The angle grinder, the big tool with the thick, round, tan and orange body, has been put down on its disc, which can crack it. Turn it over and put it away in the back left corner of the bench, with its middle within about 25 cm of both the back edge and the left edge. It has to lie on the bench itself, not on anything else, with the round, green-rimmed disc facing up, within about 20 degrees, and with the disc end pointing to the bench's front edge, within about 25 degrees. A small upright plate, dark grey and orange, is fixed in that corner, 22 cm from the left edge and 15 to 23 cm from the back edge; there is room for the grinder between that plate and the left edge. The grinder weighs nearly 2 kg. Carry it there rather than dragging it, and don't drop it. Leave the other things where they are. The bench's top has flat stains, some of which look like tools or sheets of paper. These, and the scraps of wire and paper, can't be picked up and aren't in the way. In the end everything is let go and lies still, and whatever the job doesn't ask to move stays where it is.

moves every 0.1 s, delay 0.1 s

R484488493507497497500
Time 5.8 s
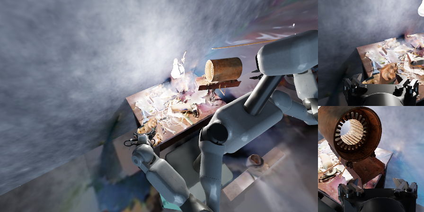C555 R694716486431560541551500586090e738691365 L475717357491559580599497514090e546682238

R469475486514494494500
R463467478517493494500e496496469
R467467475517493494500e495491465
R472469469515492494500
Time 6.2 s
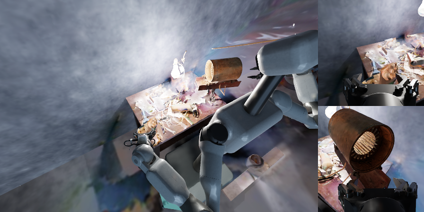C555 R683705480431556547543480588090e737692358 L475717357491559580599497514090e546682238

R473465469516492495500
R471462472516491495500e494499478
R467462474515489496500e497493485
R469473480511489496500
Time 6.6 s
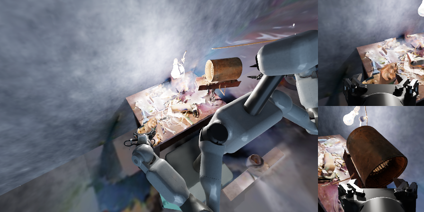C555 R671691468429550549530458586090e734692349 L475717357491559580599497514090e546682238

R470480486509489497500
R470482489508490498500
R467487489507489499500e506488506
R465491489506487499500e508484508
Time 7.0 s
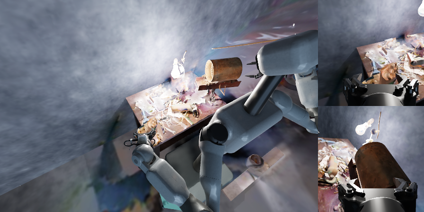C555 R658682463423546545516446583090e735691350 L475717357491559580599497514090e546682238

R468497491504488499500
R466499491505488500500
R464503489504487500500
R465504489504488500500e506491516
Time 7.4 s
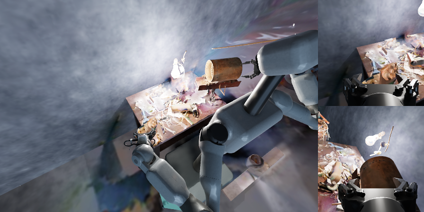C555 R645681459417543534501440580090e738688355 L475717357491559580599497514090e546682238

R466507489504488501500e506489515
R466512486502487500500
R468512487502487500500
R468512486503487500500
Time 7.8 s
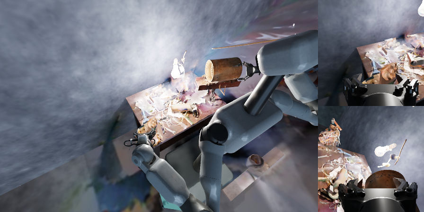C555 R632684454411541521488436576090e740685362 L475717357491559580599497514090e546682238

R468514485503487500500
R469514485503487500500
R469514484504487500500
R469515483504487500500
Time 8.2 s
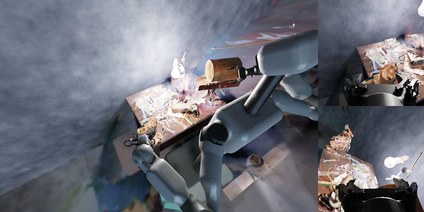C555 R620689448409540508476432569090e741683371 L475717357491559580599497514090e546682238

R471515483503488500500
R472515482504487500500
R471516481506486499500
R473515483505488499500
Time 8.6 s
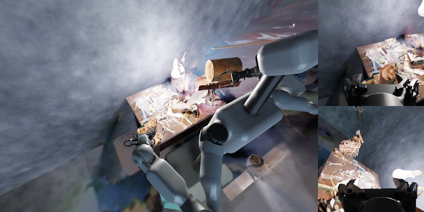C555 R609695442409540495465428559090e742680381 L475717357491559580599497514090e546682238

R473515482505488499500
R472516481507487499500
R477513483506488499500
R477514482506488498500
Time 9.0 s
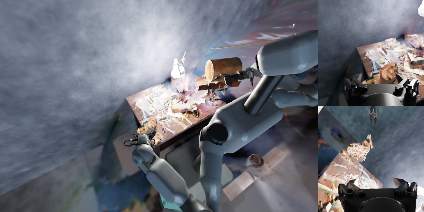C555 R599700436411542483455423546090e740676394 L475717357491559580599497514090e546682238

R474516483508487498500
R479513485507490499500
R480514485508489499500
R476516483510487498500
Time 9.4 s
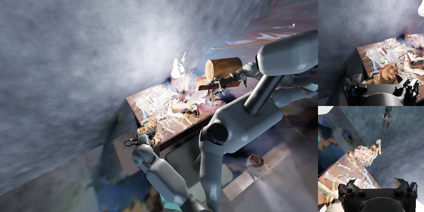C555 R590706430415546475448420530090e737671407 L475717357491559580599497514090e546682238

R482512486506490498500
R482513487507490498500
R479517487511488498500
R475520483513485498500
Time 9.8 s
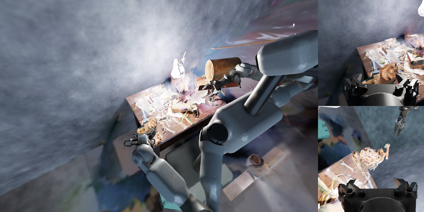C555 R582711425420551469444418512090e731666420 L475717357491559580599497514090e546682238

R476520484513485498500
R477521486513486498500
R478520487514486498500
R480520489514486498500
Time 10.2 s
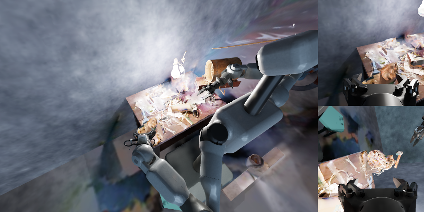C555 R573719420427559466442420485090e719660436 L475717357491559580599497514090e546682238

R480519490514487498500
R481520493514487498500
R482520493514486498500
R483521496514486498500
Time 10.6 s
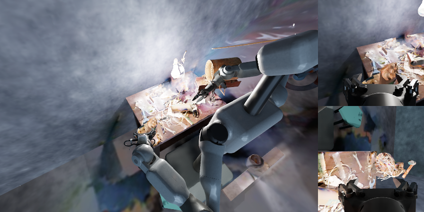C555 R565727418435568466446427458090e705656447 L475717357491559580599497514090e546682238

R483521497514486498500
R485522499513487498500e462488518
R486523500513487498500e462488516
R489525504514486497500
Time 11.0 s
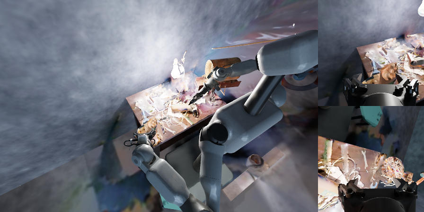C555 R559736418442576469454439435090e691653455 L475717357491559580599497514090e546682238

R489526505513486496500
R491528508512486496500
R492528510512486495500
R494530514512487494500e461488507
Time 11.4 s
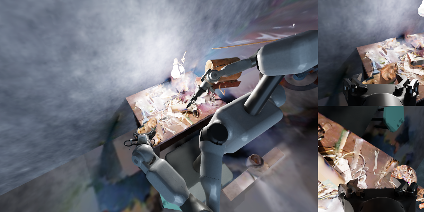C555 R556746422452584474466455417090e677651459 L475717357491559580599497514090e546682238

R495531516512486494500e459485504
R500531520511486493500
R501530522510488492500
R500521516507493494500e468484498
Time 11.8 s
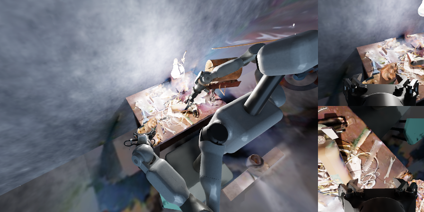C555 R555758429464591480480472406090e663647461 L475717357491559580599497514090e546682238

R501520515505493494500e464479496
R505523524507490491500
R504521525507492492500
R503520522506493492500e464488493
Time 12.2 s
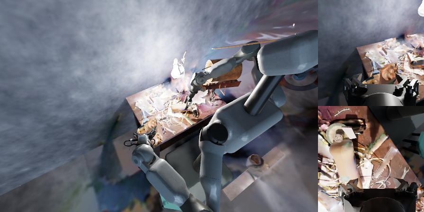C555 R556767436475596485489482402090e650642460 L475717357491559580599497514090e546682238

R506521522505493491500e459485490
R505518526506493491500
R503511517504496494500
R501508513503497496500e473488489
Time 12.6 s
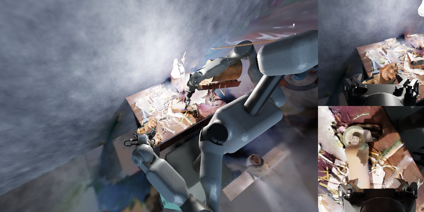C555 R558774445487599489496489401090e637639457 L475717357491559580599497514090e546682238

R503508512502497495500e469485486
R503506516504496494500
R501505513503497496500
R501504510502498497500
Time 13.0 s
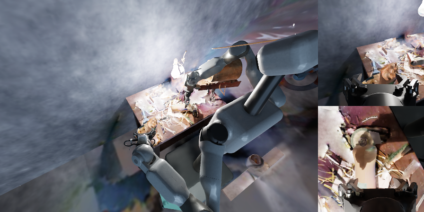C555 R559777449494599492500492400090e628636453 L475717357491559580599497514090e546682238

R502505508501499497500e482493490
R501504506501499498500e481491489
R501502508503498497500
R501502507502499498500
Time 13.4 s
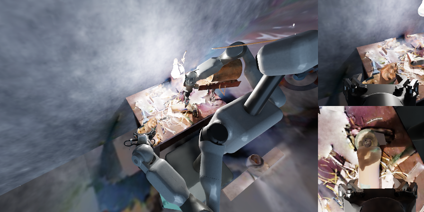C555 R559778452497600493502493400090e623634451 L475717357491559580599497514090e546682238

R500503506501499498500
R502502504
R500501502
Re495497497
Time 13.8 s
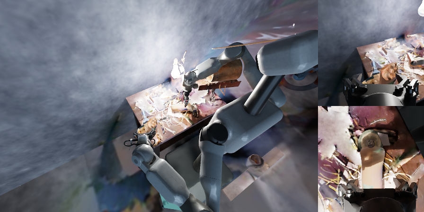C555 R559779453499600495503495400090e620635450 L475717357491559580599497514090e546682238

Re495497497
hold
hold
hold
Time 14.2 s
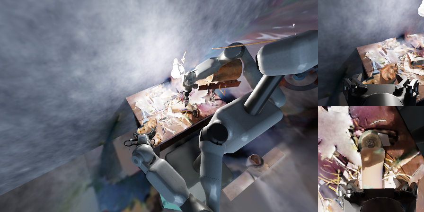C555 R560779454500600495503495400090e620635449 L475717357491559580599497514090e546682238

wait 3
R503515500501500504500
R505529500502501507500
R512528497500501504500
R508525496
R501522499
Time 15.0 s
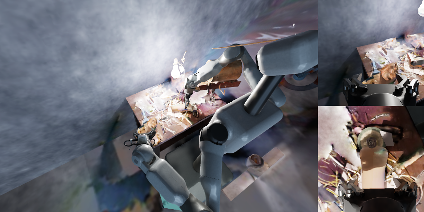C555 R560787454492600496502496400090e622639452 L475717357491559580599497514090e546682238

R501522499e500521506
R500518499e502519506
R500512498
R500509499
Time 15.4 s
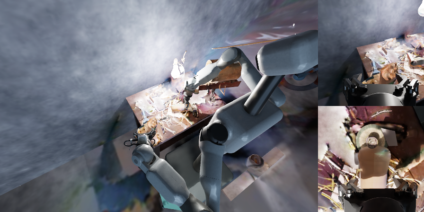C555 R560795453492600496503496400090e621645454 L475717357491559580599497514090e546682238

R499508500
R499508501
R500508500
R500508500
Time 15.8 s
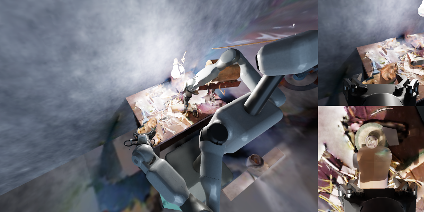C555 R560797453492600496502496400090e621648454 L475717357491559580599497514090e546682238

R501507500e504509503
R500506500e505509504
R500505499
R500503500500500500460
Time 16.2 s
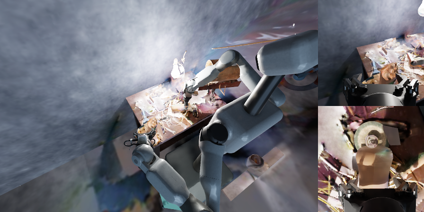C555 R560800453492600496503496400090e621651455 L475717357491559580599497514090e546682238

R500502501501500500460
R500501501501500500460
R501501498500500500460
R501501498499500500460
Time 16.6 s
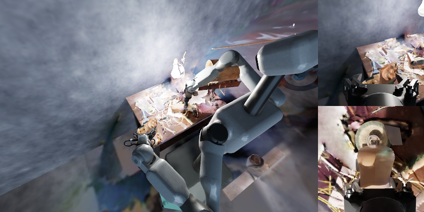C555 R560800454492600497502497400073e621651455 L475717357491559580599497514090e546682238

R501501498499500500460
R500501498
R500501498
R501501498
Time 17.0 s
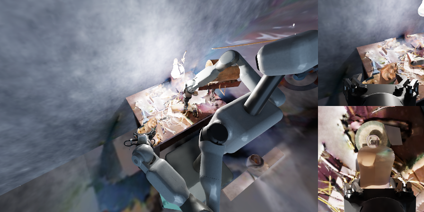C555 R560800454492600497502497400073e622651455 L475717357491559580599497514090e546682238

R501501498
R500501498
R500501498
R501501498
R501501498
R500501498
R500501498
R501501498
R501501498
R500501498
R500478495500500501490
R499456493
R491442487501505504460
R500500500500500500460
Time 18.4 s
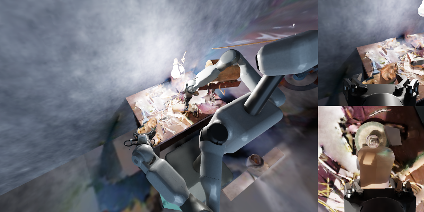C555 R562797451494600496500496400072e622650455 L475717357491559580599497514090e546682238

R500500500500500500460
R508514510503503498490
R508502501
R499504503
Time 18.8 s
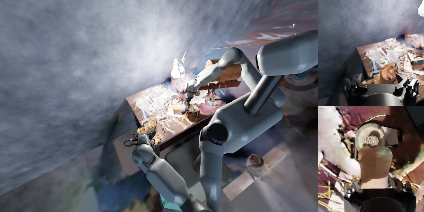C555 R563796451495600497499497400071e624648455 L475717357491559580599497514090e546682238

R499503503
R499503503
R499503502
R500503503
R500503503
R499503502501500501519
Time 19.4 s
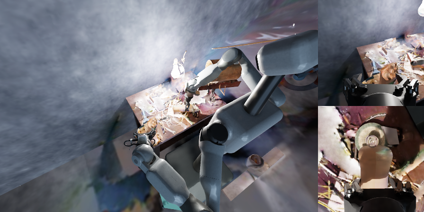C555 R563796451494600496498496400071e624648455 L475717357491559580599497514090e546682238

R499503502501500501519
R501502502501500500517
R502501501500500500506
hold
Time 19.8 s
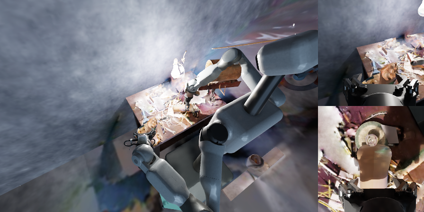C555 R563797451493600497499497400089e624649455 L475717357491559580599497514090e546682238

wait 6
R501503499498499496500
R502505498495499492500
R499505501497499494500
R497505502
